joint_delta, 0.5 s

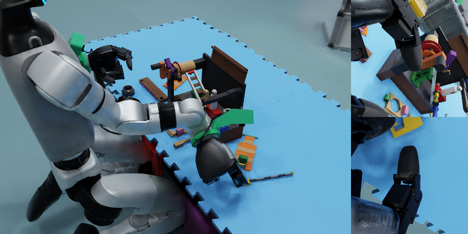R joints -34 6 -39 26 -25 65 -66, 326 -282 40, 49 -6 -87, -12 -99 1, 25, tips 6 69 125, 3 103 118, -42 46 51. L joints 20 52 -23 -11 -21 -27 15, 214 108 154, 10 -98 -18, -92 -2 -40, 51, tips -8 -57 130, -9 -116 125, -46 -48 60. Camera -94 -681 655, 41 67 -62, 85 -53 0

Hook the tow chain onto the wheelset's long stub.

R503503482505504510492507t500500500i500499500m500500500 L500500500500500500500506t500500500i500500500
